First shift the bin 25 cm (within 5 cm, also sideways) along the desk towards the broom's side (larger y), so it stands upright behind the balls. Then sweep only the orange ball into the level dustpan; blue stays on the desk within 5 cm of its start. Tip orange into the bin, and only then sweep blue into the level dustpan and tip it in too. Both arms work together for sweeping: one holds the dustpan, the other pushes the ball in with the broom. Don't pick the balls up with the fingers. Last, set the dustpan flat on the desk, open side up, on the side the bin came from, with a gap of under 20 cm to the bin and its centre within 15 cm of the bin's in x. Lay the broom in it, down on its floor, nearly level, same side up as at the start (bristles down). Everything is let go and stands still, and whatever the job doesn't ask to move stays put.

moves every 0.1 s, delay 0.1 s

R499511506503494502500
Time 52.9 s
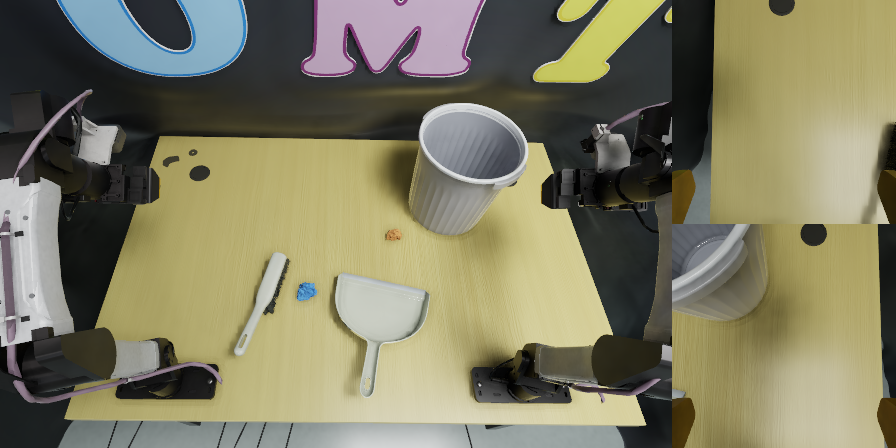C557 R616642359501587550600499501094 L408643358501587549600498500094

R498522513506489504500
R496531516509483506500
R491531515511478507500
R489518508510481506500
R487517508511479506500
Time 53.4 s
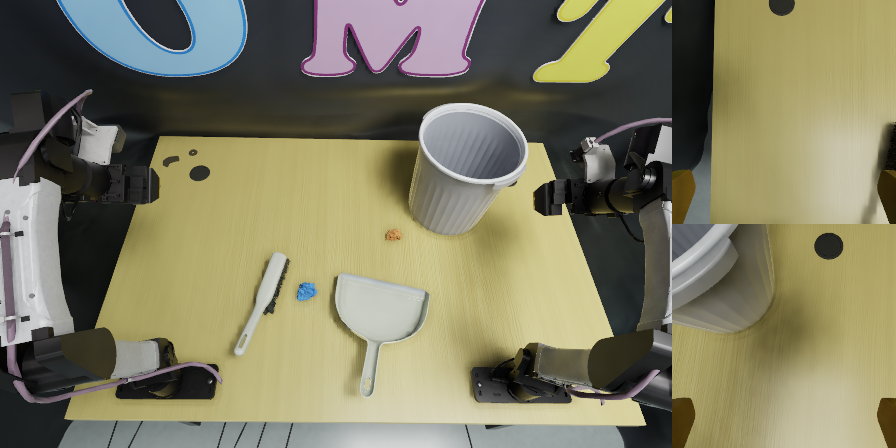C557 R617655366490583555599504512094 L408643358501587549600498500094

R488519512514478506500
R489515508511482505500
R487519508511481506500
R488522514514479507500
R490519509510483507500
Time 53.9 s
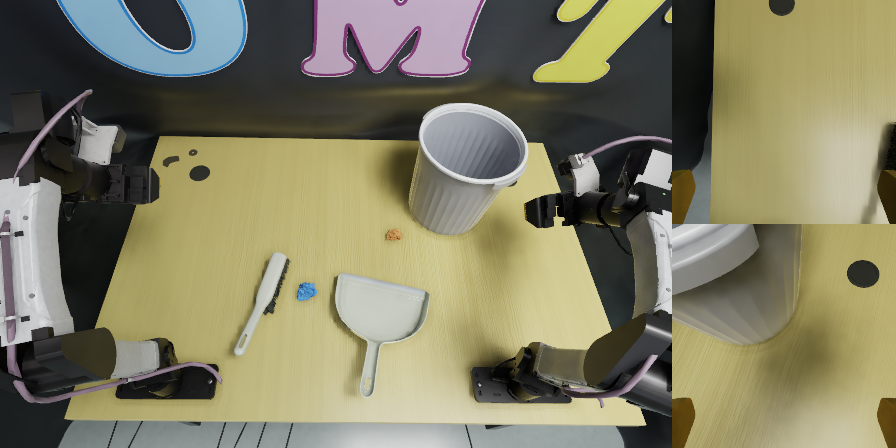C557 R616665371474574562595506532094 L408643358501587549600498500094

R488524508510481507500
R489525512514480507500
R490521509511483507500
R488525507510482508500
R488524511515481508500
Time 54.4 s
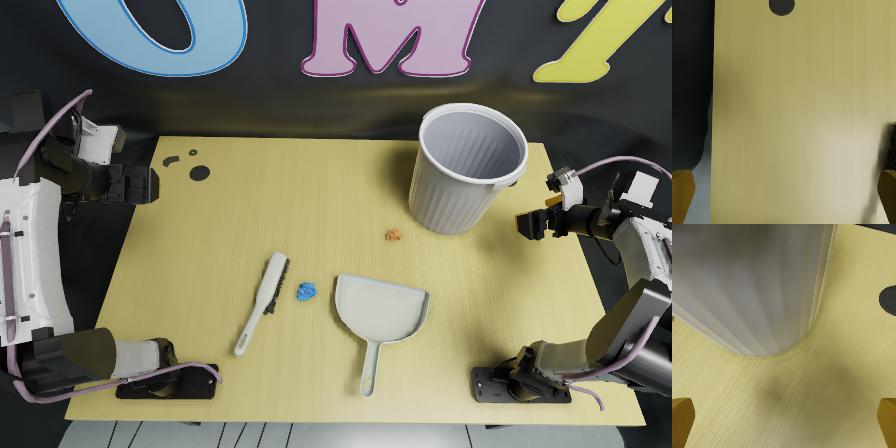C557 R614678376457564564586507550094 L408643358501587549600498500094

R490520508512484507500
R487524506511483508500
R487523511515482507500
R489520509513485507500
R487524507512485508500
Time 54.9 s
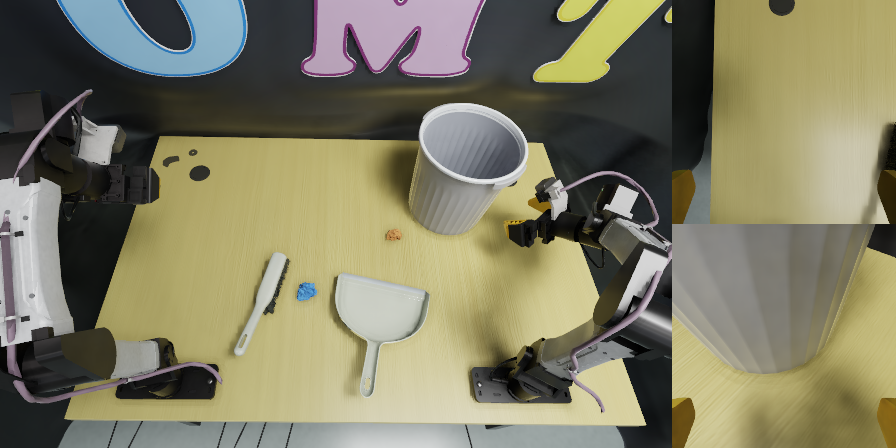C557 R612690382442552563575504566094 L408643358501587549600498500094

R487521510515485508500
R487522509513485508500
R484519506510487508500
R486511508511489506500
R486506508510490505500
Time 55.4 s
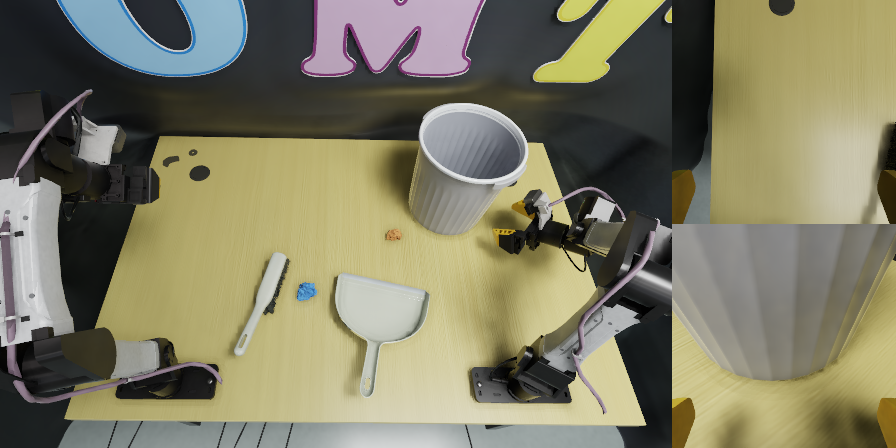C557 R610701386431540560565498576094 L408643358501587549600498500094

R486505506507491505500
R489503507507492505500
R491500508507493504500
R492498509507493503500
R493496510508494503500
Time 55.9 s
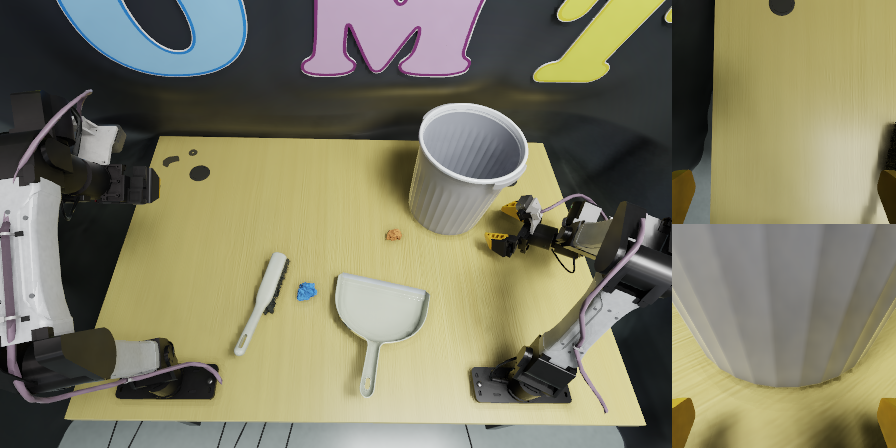C557 R607707387425534557559498580094 L408643358501587549600498500094

R494495512509494502500
R495495510507495503500
R496493509506495502500
R497491508505496502500
R497490508505497501500
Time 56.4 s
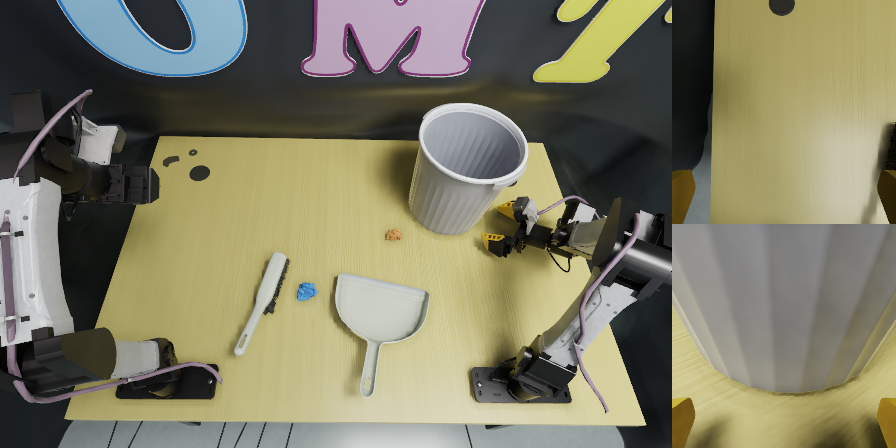C557 R605709389423531555557495582094 L408643358501587549600498500094

R497491506504497502500
R497491506504497502500
R498493505504498502500
R498496503
R499499501
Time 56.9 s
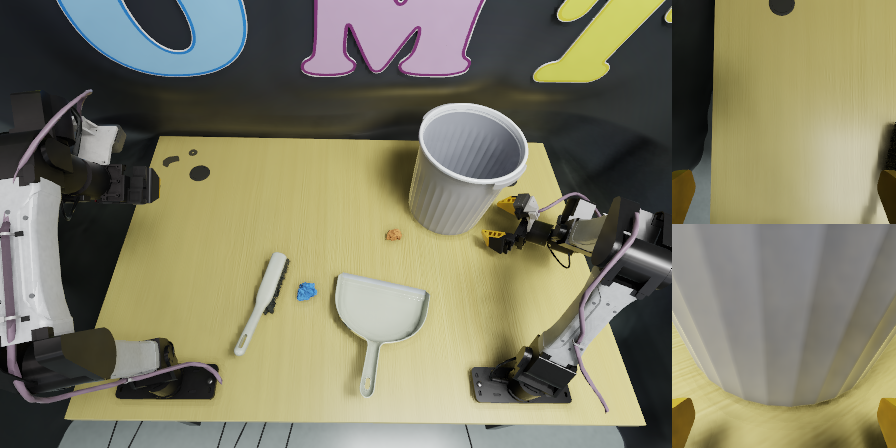C557 R605707390421528555555492583094 L408643358501587549600498500094

hold
hold
hold
hold
R494500505
R487500509
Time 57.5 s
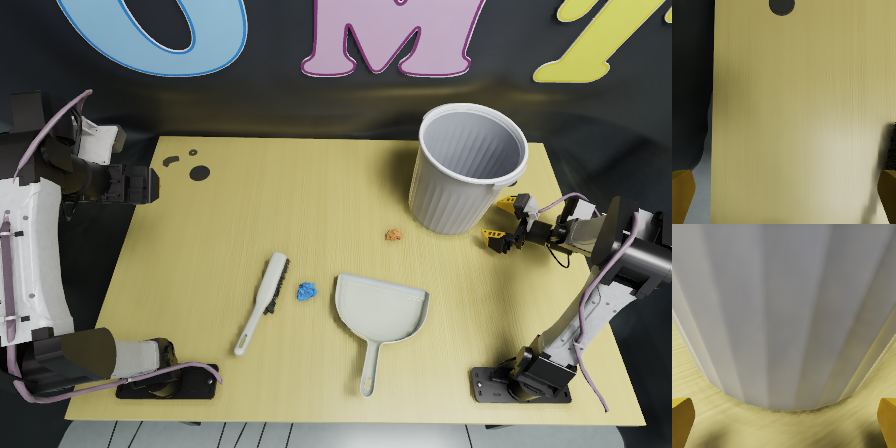C557 R605706391421527555555491583094 L408643358501587549600498500094

R478502511496499501500
R474507509492500502500
R471509512492498501500
R467509515492496500500
R463508517494494500500
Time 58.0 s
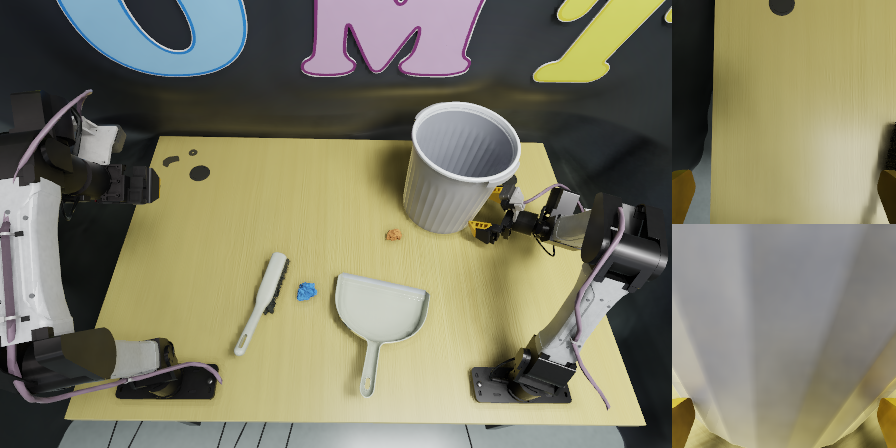C557 R595705397418525551550489586094 L408643358501587549600498500094

R463506519496493499500
R463505519497493499500
R463504519497493498500
R462504516497493498500
R462504515497492498500
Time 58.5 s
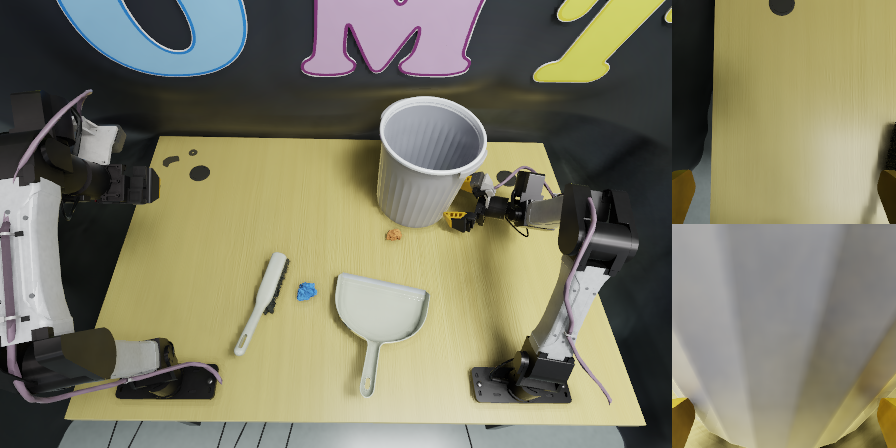C557 R578705405411526538537491592094 L408643358501587549600498500094

R461505514498492498500
R461505513499492498500
R459505510499492498500
R459505508498492498500
R458505506498492498500
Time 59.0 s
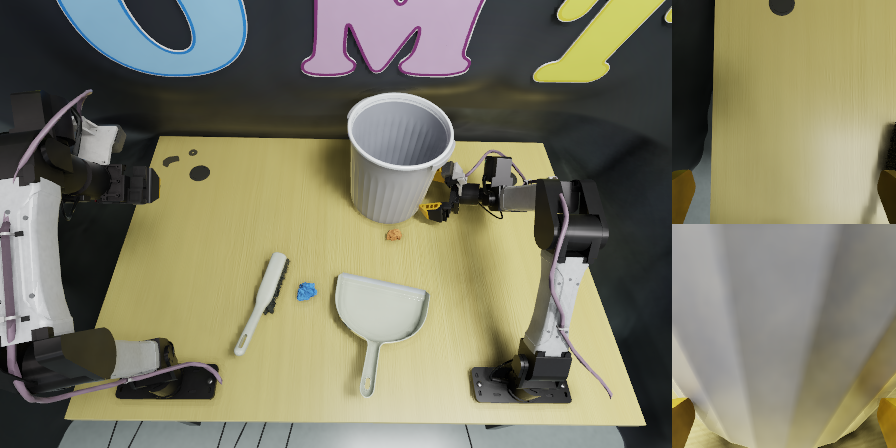C557 R561706410407526525523491597094 L408643358501587549600498500094

R458505505498492498500
R473505503499495498500
R475505502499495498500
R478505502499496498500
R476505503500495499500
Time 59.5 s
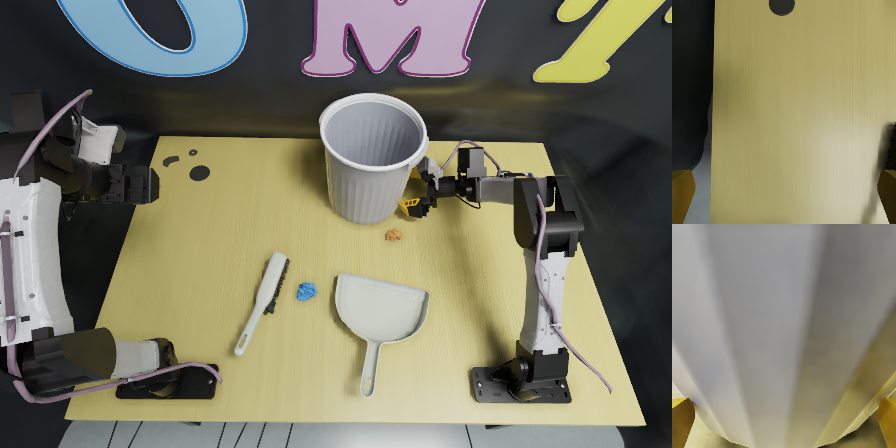C557 R547706412405527514512493599094 L408643358501587549600498500094

R481505500500497499500
R484505500500497499500
R486505500500497499500
R486504501
R487504499500498498500
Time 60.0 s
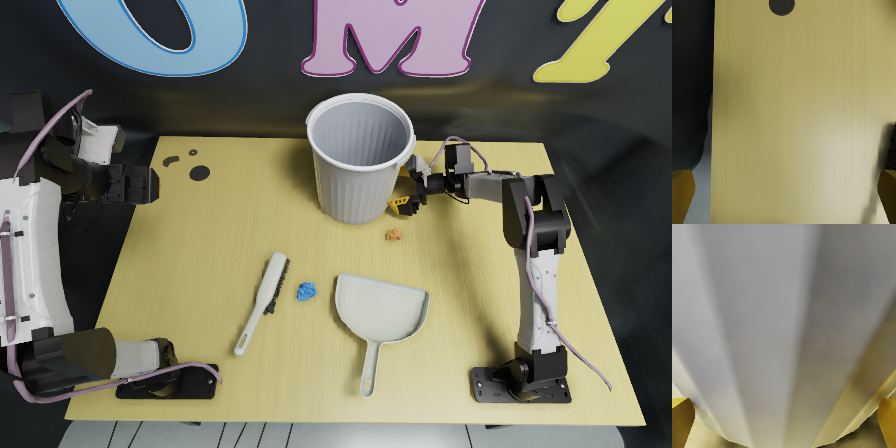C557 R540706413404527509507492599094 L408643358501587549600498500094

R488504499499498498500
R489504500500498499500
R489505500500498499500
R489505499
R491504499
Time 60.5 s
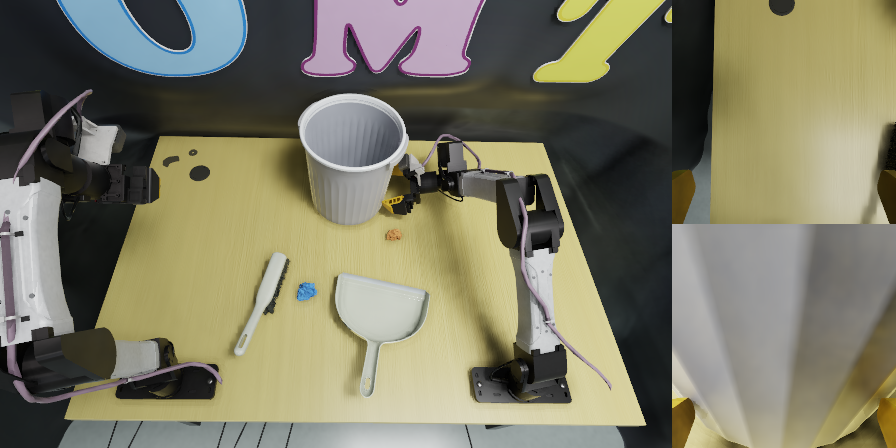C557 R535706413404527506504493600094 L408643358501587549600498500094

R494504499
R496504500
R497504500
R498504501
R498504500
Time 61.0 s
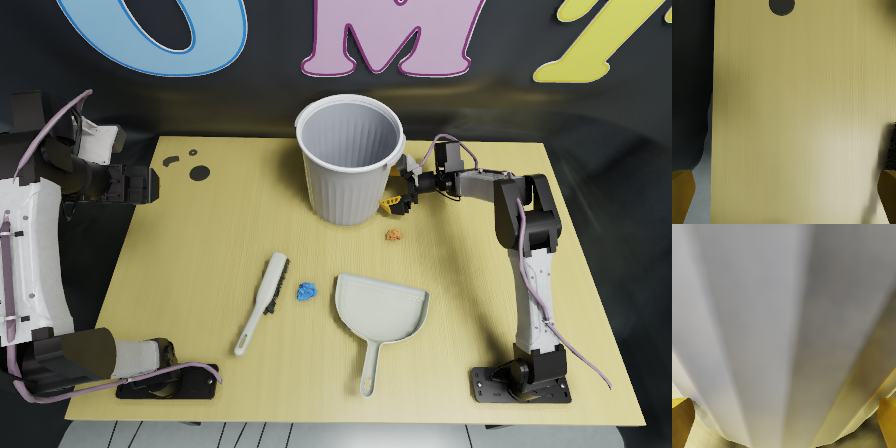C557 R534706412404527505503492600094 L408643358501587549600498500094

R499504500
R500504500
R500503500
R500503500
R500502500
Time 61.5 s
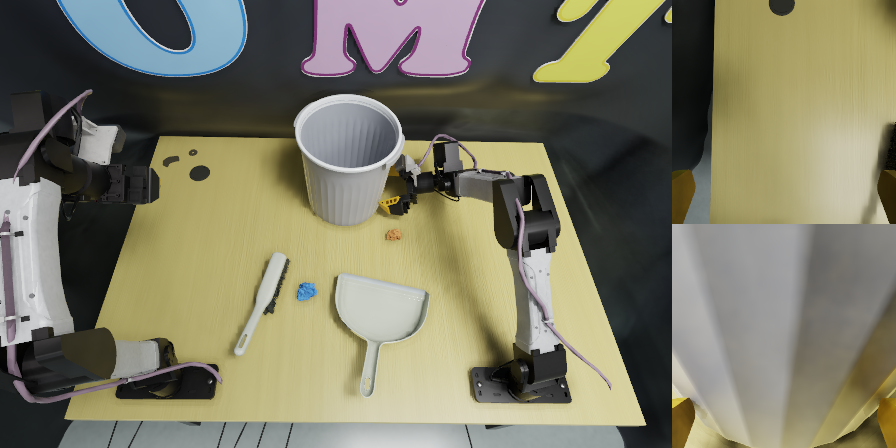C557 R533707412404527505503492600094 L408643358501587549600498500094

hold
hold
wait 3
R515499500 L510504495500500501476
R530497499 L519508491501501501476
R534488493500504497500 L529511485502500502489
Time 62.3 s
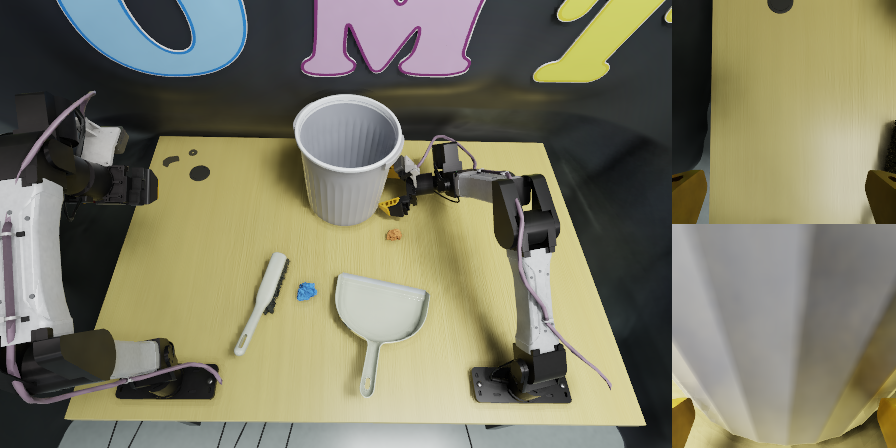C557 R534709411404529503503498600094 L410644358502588548600498499076

R534477490501509495500 L531510481503499503500
R524473489502508496500 L520506485502497502500
R516464487501511495500 L518508486502496502500
R512464482498514493500 L521512486503496503500
R511471483496512494500 L517510487502497502500
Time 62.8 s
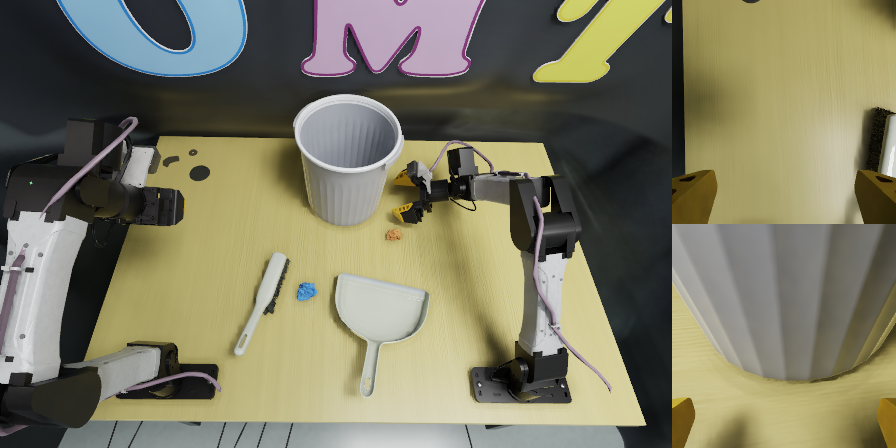C557 R544708406408537511513503599094 L423649352503587549600500494070

R506473481495513493500 L516509486503495502500
R503476476494515492500 L520511486504496502500
R502479479496513494500 L516510488503496501500
R499476478496515493476 L514510488504495501500
R500478474495517492476 L518513487505496501500
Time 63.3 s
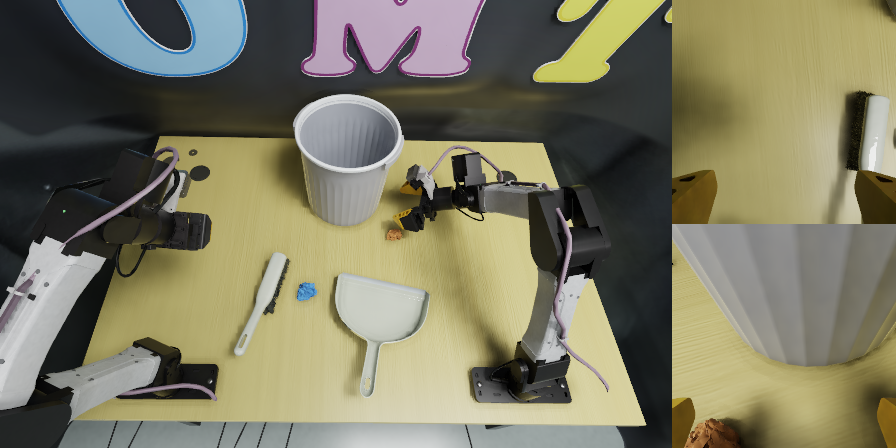C557 R544703397415549521529510595088 L434655345503586551600502491070

R500482478495515494489 L514511489504496501500
R498480478496516494500 L514511488505495501500
R499483474495519492500 L517512487506495501500
R500486476496516494500 L513510490506496500500
R498484475496518494500 L513510491507494500500
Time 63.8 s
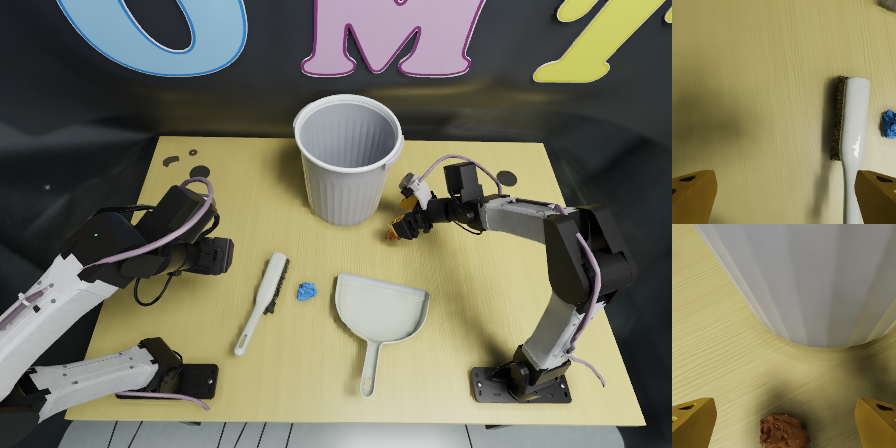C557 R541699385426560529546515588071 L444661338504585553599504487070

R499487472495521493500 L517512488508496500500
R500489476496517494500 L513510490506496499500
R500486476497519495500 L512511491507495499500
R501488473496521494500 L516512489508496499500
R502490475496519495500 L514511490507496499500
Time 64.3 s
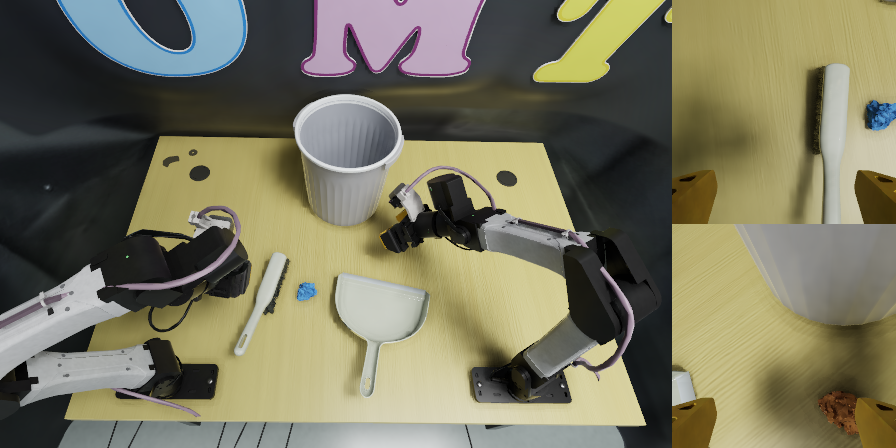C557 R537697373438570536562516577071 L452667331505582556599504485070

R500487475498520496500 L514512490508495498500
R502489473497523495500 L516514488509496498500
R502490475498520496500 L513512490508497499500
R502488476499522497500 L512513489508497498500
R503488474499524497500 L512514486509498497500
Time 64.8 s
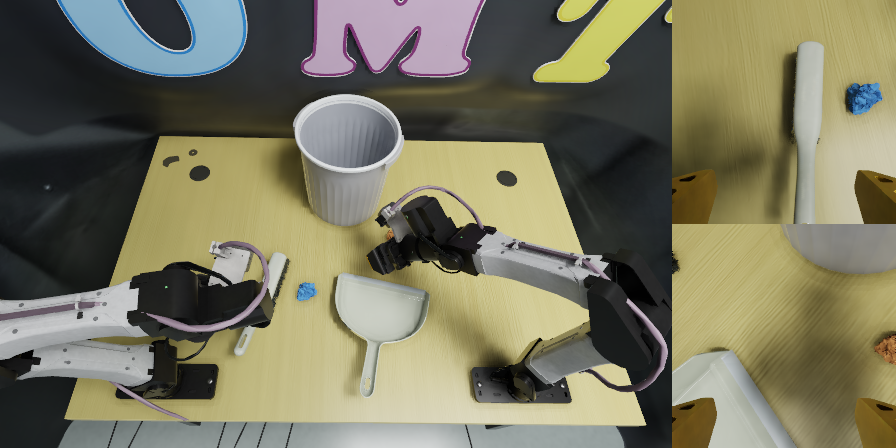C557 R532696358453579539576515563071 L459674323506579561598506482070

R501486477501521499500 L510513487509498497500
R498480479502523501500 L507515487510498496500
R498478478503525501500 L505516485510499495500
R494475480504523502500 L503515486510499495500
R492474481505524504500 L499516489509499494500
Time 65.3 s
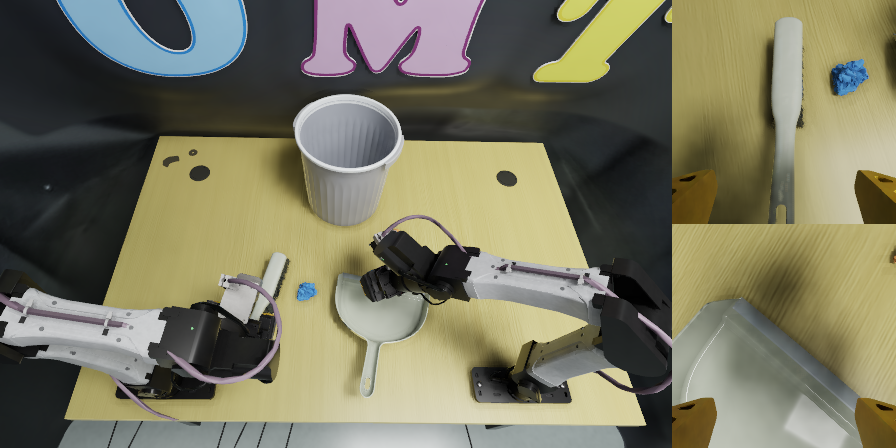C557 R531698342472587541589507546071 L463683315510575566597506478070

R492478479504525503500 L494517491509500493500
R492484479503524503500 L492517493508501494500
R492486477503524504500 L494516497507500493500
R492486475504525504500 L497515500506500493500
R490486474504524505500 L498515502505500495500
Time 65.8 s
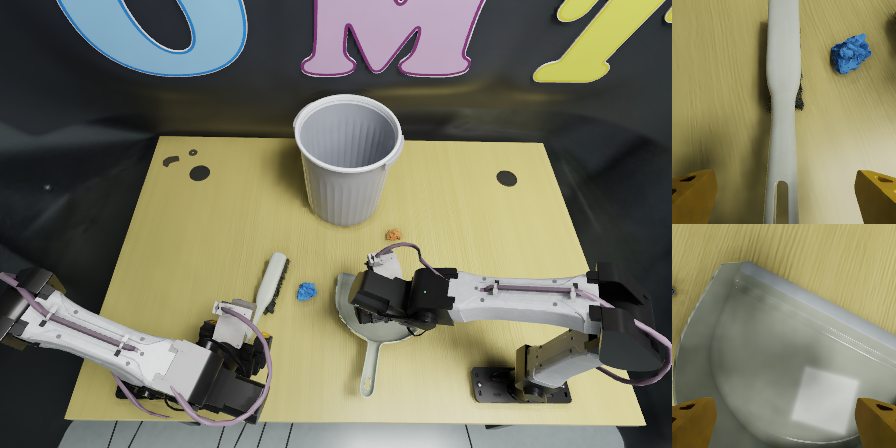C557 R529695327488588545597500525071 L460692310515570570597504475070

R488487473505524506500 L499514504504500496500
R489488471505524506500 L500514506504500498500
R488488470504524506500 L500514507504500499500
R488491469504524507500 L499515508504500501500
R488493468504524507500 L498515509504501502500
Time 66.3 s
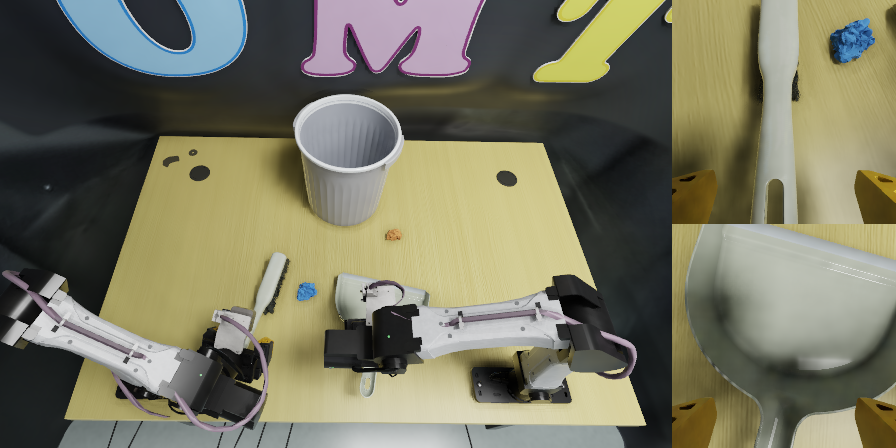C557 R527694311504588548600494502071 L461700309519569570597498476070

R489495467504523506500 L498515509505501502500
R490507478503519507500 L498508508505501503500
R493516489502514508500 L497502507505501503500
R497520496501510506500 L499498506504501502500
R501515499501507503500 L499497505504501501500
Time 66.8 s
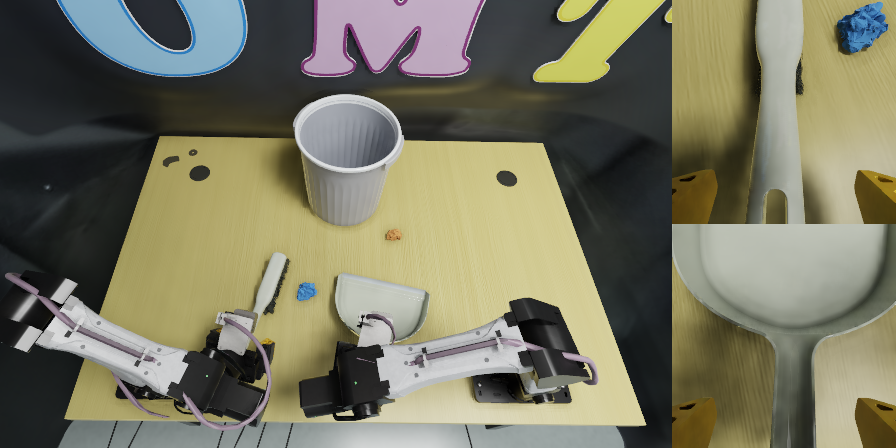C557 R523697299512586549598497482071 L460705310518568571597499476070

R505516501501504500500 L499497505504501501500
R505516503 L499497505504500501500
R506515504 L499498505503500501500
R507513504 L499498503
R506512504
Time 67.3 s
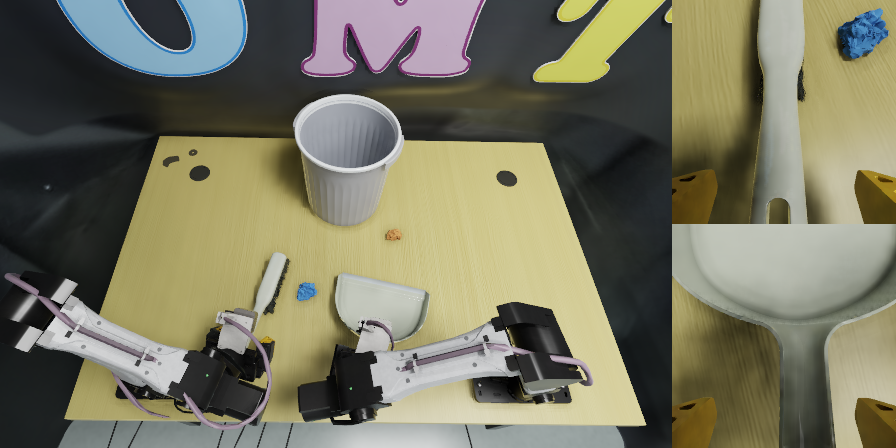C557 R523703299512586549597499478071 L460705311518567572597500476070

R506511505
R506511505
R506511505
R506508505
R506505505
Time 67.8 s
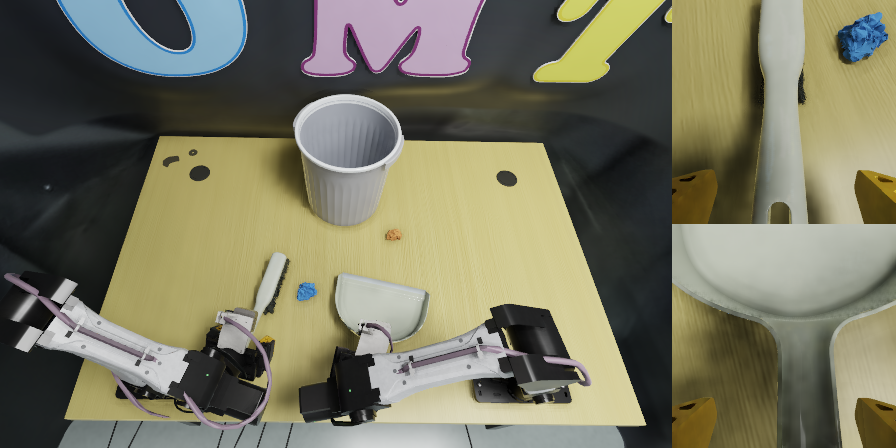C557 R523706299512586549597499478071 L460704312518566573597500475070

R506503505
R505503505
R505503505
R505503505
R504502504
R502500503
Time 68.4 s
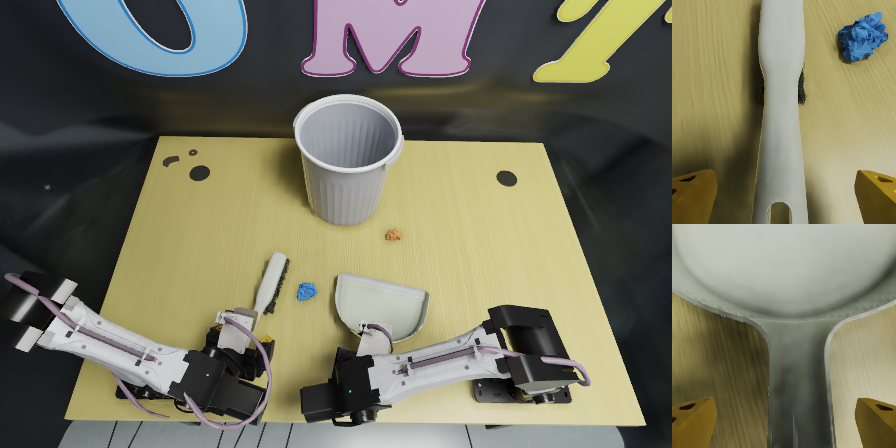C557 R524707299513586549597498478071 L460704312518566573597500475070

R501499503
R500498502
R500498502
R499497501
R499497501
R499497501
R499498500
R499498500
R499498500
R500498500
R499498500
R499498500
R499498500
R499498500
R499498500
R499498500
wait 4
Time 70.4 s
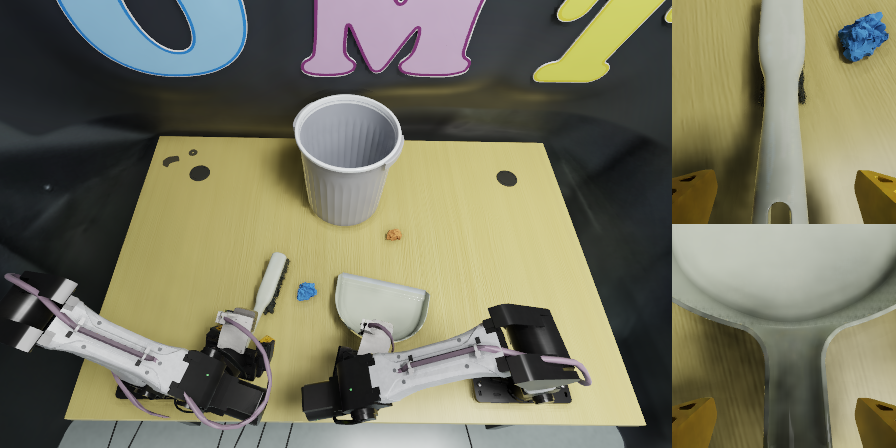C557 R524708299513586550597498477071 L460704312518566573597500475070

R500500500500500500460 L501500500500500500460
R500499500500500500460 L501500500500500500460
R500499500500500500460 L501500500500500500460
R499500500499500500468 L501500500500500499469
R499500500499500500474 L501500500500500499479
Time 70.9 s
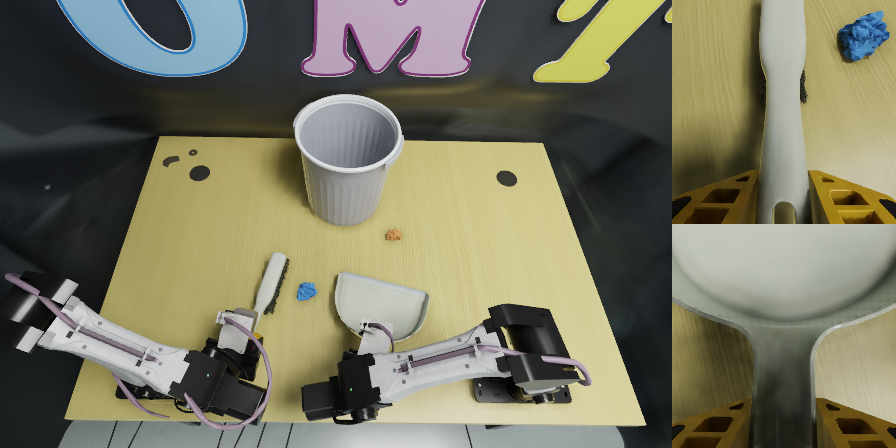C557 R524708299513586550597498477027 L460705312518566573597501475022

R500500500500500500474 L501500500500500500479
R500500500500500500474 L500500500500500500479
R510492507499496500490
R521485514499492500490
R526482517500491499490
R530482520500489498490 L503491507502499501490
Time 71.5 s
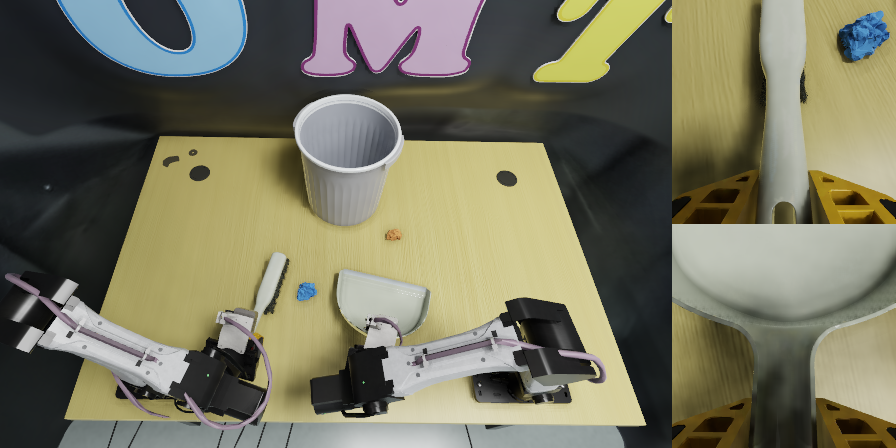C557 R527704302509587549598500481027 L460705312518566573597501475022

R532486521500487497490 L506481514503498503490
R536486523501485496490 L511473520504497504490
R526490517501487496490 L511476516504500503490
R527494517500486495490 L514473516505504503490
R532498519499485495490 L517469519506507504490
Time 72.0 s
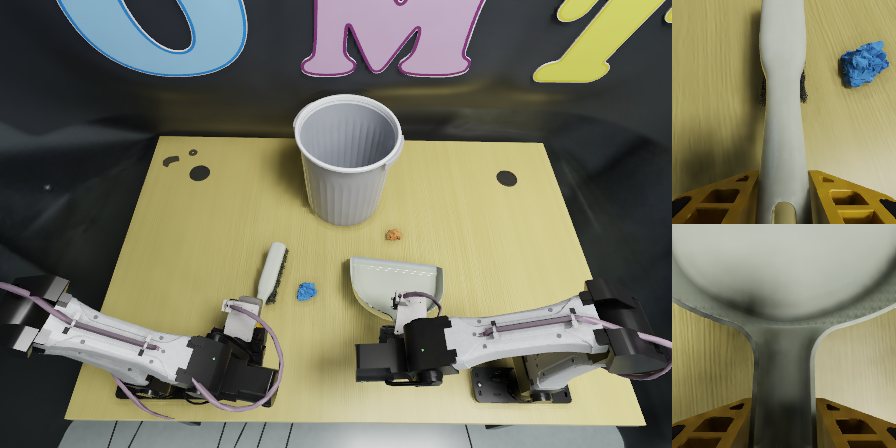C557 R539697309500588548600503495027 L462700316513566574598503480022

R540497521497484494490 L523461523507508503490
R529498513497486495490 L519468518507508503490
R527500511497484495490 L522473516506512503490
R531503511496482495490 L528476516505514502490
R539501514495481495490 L534473517503517502490
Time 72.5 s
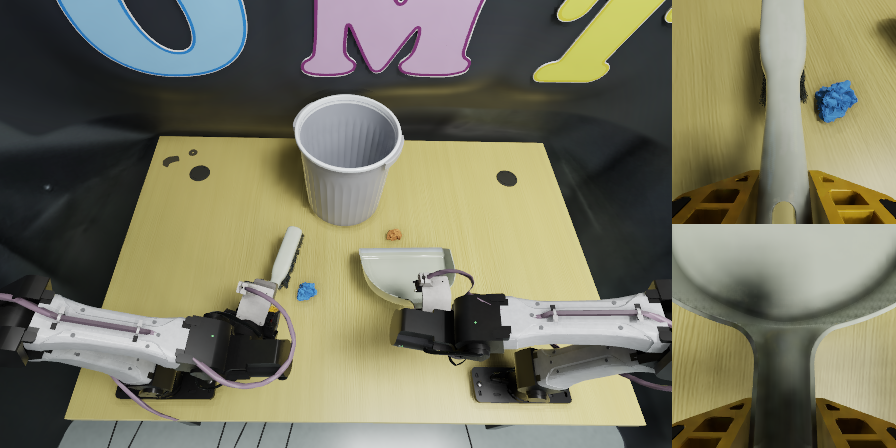C557 R552693317493589546600503509027 L471691322518564574596504473022

R526501508496484495490 L524479512503514504490
R525504506496481494490 L526485510502516505490
R530508507495479493490 L532489511501517504490
R535506509496478495490 L537489512500518503490
R532506509497476496490 L538492515499519503490
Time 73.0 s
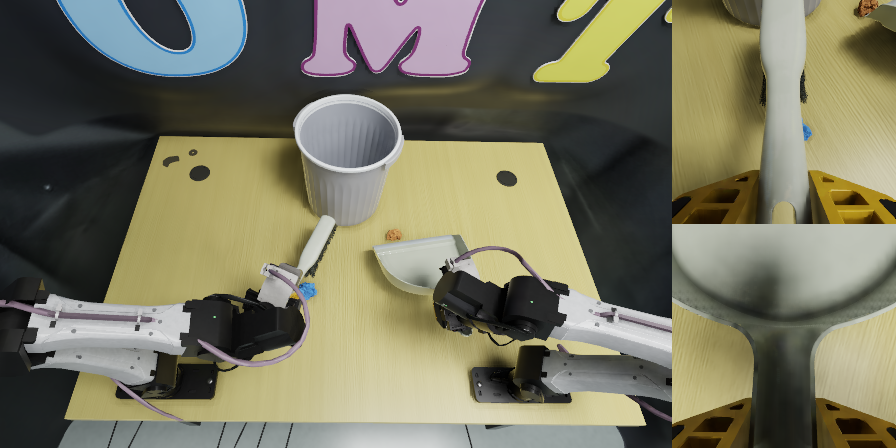C557 R566691324487590542597503524027 L483686328531563571590504458022

R529510507497474495490 L540493519499520503490
R527513506497472495490 L541493521499520502490
R512511500496475496490 L530494512500517502490
R505518500497475498490 L527495515500515501490
R504525503498476501490 L529494523500514499490
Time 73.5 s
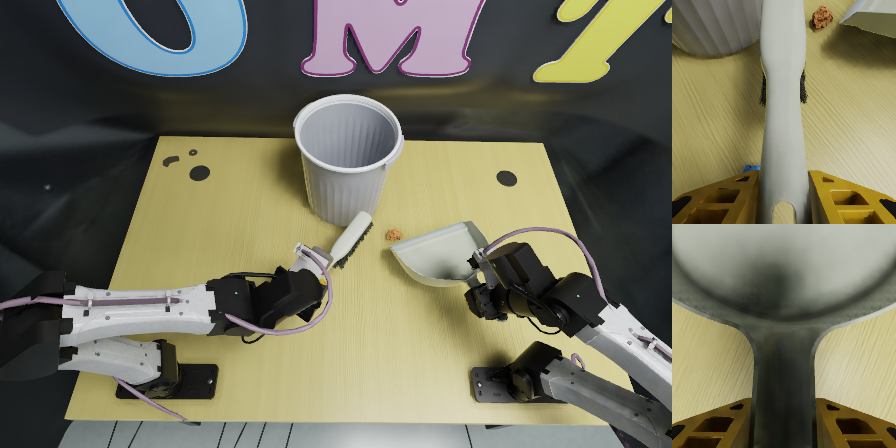C557 R581691331483589542591498541027 L496686336542565563581504442022

R511533506498478501490 L533494532500513498490
R504525500497480502490 L525494521501512499490
R492521498497482503490 L522496521500511499490
R485520501497485504490 L522496527500509497490
R486524503496490504490 L524496538501508496490
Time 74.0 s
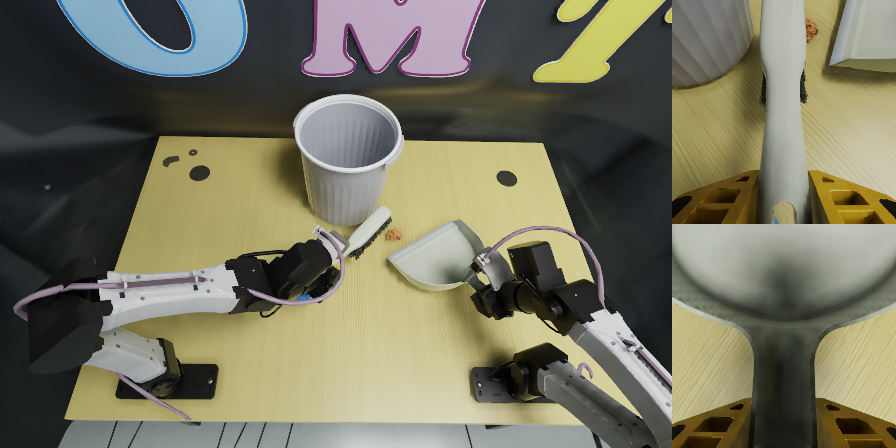C557 R585699335478588542583495555027 L504688346548566558575503434022

R490521498494493503490 L518496526501507497490
R492515494493495503490 L515500525500507498490
R493508494495496504490 L514503529500506498490
R493506495495497504490 L514505536500505498490
R492506495495498504490 L511503526500504499490
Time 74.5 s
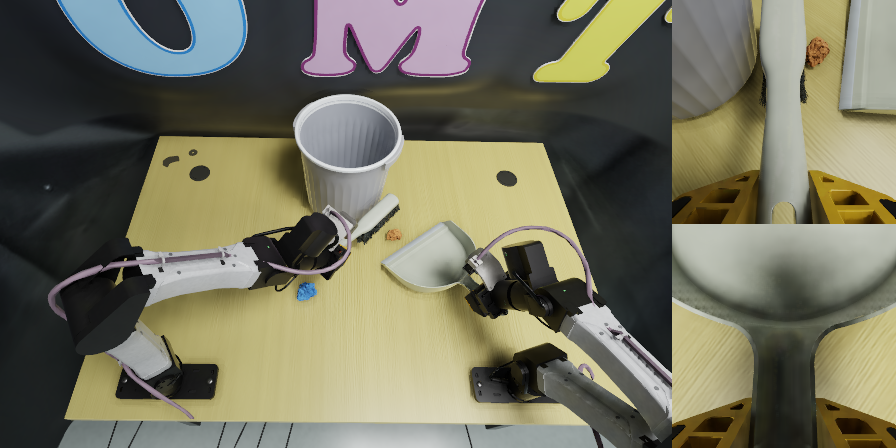C557 R584703337476589540580494560027 L508692359550567555573502432022

R492506495495498504490 L510505517500505498490
R494506495496498503490 L511505513501504497490
R496504495497499502490 L509507513501503497490
R498503497 L507508511501503498490
R499503497 L506502508501503498490
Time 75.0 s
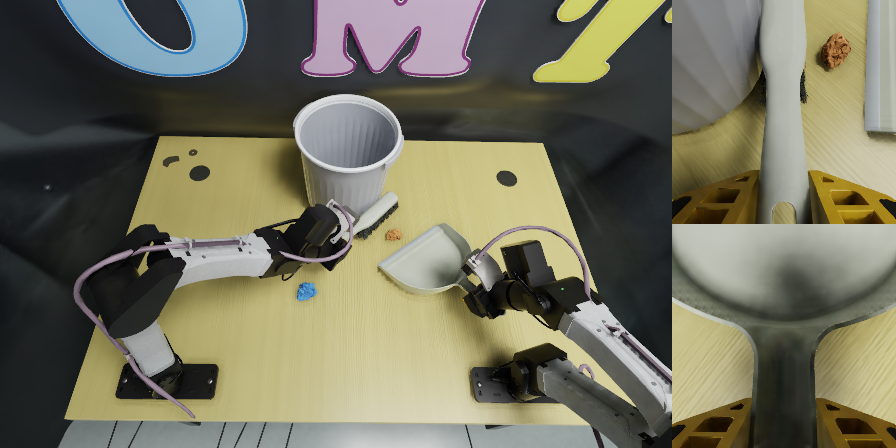C557 R583704336473589537579498561027 L509698366550568554572501431022

R499503498 L505502506501503498490
R499503498 L505503504
R500502498 L504505503
R500502497 L502508502
R500502498 L501510500
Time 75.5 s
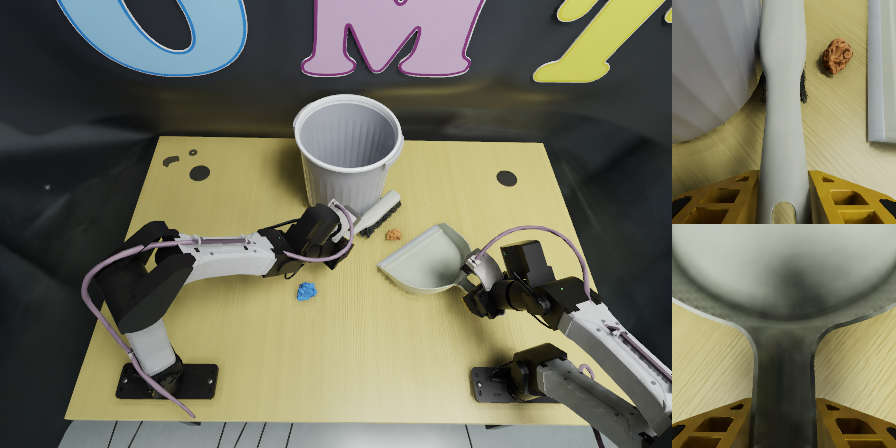C557 R582704336473589537579499561027 L511700368552567554572501430022

R500502498 L499513500
R500502498 L498512499
R500502498 L498510498
R500502498 L498506498
R500502498 L498505499
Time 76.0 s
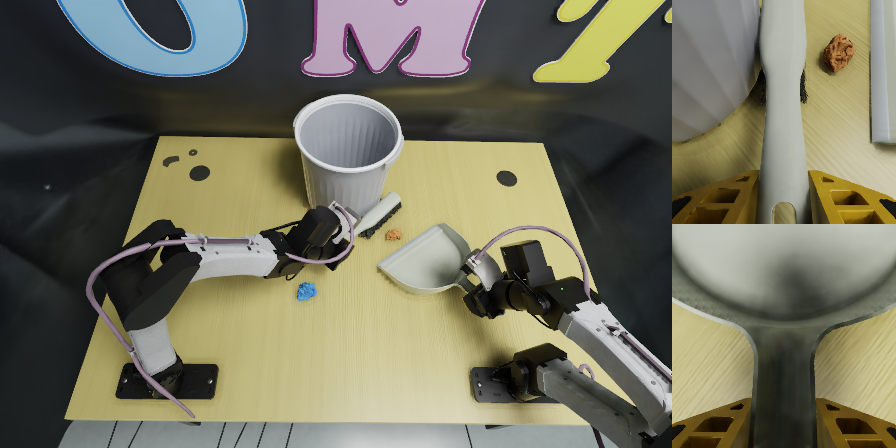C557 R582704336473589537579499561027 L511702368552566554572501430022

R500502498 L499505499
R500502498 L499505499
R500502498 L499504499
R501502498 L499503499
R501501498
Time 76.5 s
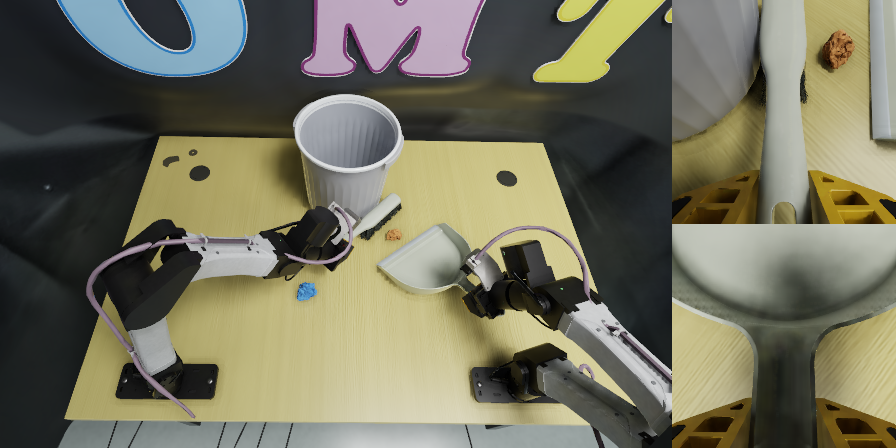C557 R582704336472589537579499561027 L511703368552567553571501429022

R501501499
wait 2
L508500493500503501490
L517500485500508501490
L518499485500508500490
L519497487500508500490
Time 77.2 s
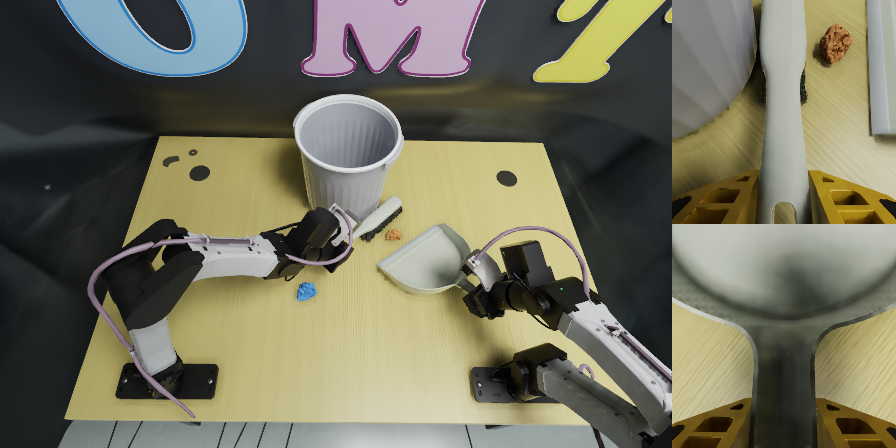C557 R582705336473589537579499561027 L511704367553567552569501428022

L519496486500506499490
L522495484500504499490
L526493478500504499490
L528490475
L526489477
